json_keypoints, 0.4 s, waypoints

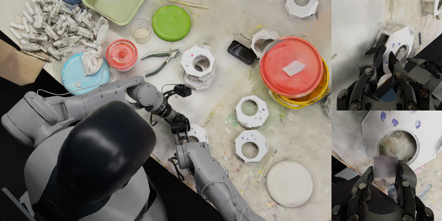R 289 -102 47, 7 12 -99, 83 -55 -1, 40. L 351 -23 45, 18 -69 -70, 7 -70 71, 5. Camera 96 -185 1858, 13 14 -98, 71 -70 0
{"right": {"points": [280.4, -116.8, 166.0, 263.7, -85.8, 47.4, 314.0, -119.0, 47.0]}, "left": {"points": [330.0, 59.4, 129.5, 351.9, -31.7, 53.6, 350.1, -14.5, 36.3]}}

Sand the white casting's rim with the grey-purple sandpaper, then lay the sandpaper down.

{"right": {"points": [310.1, -138.6, 168.1, 293.9, -107.8, 50.2, 338.1, -138.2, 48.4]}, "left": {"points": [327.3, 60.7, 123.3, 348.3, -30.3, 46.7, 346.0, -11.0, 27.9]}}
